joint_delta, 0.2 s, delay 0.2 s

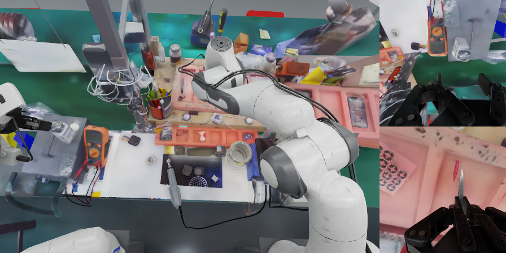R joints 25 42 -1 -86 -1 135 12, 675 -38 102, 11 4 -99, -22 98 1, 9. L joints 22 -45 4 -149 -9 119 37, 355 487 384, 31 -4 -95, 16 99 1, 67. Camera 74 35 1075, 39 0 -92, 4 -100 2

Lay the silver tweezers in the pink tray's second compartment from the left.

R508507495514508486518491 L500500500500500500500501
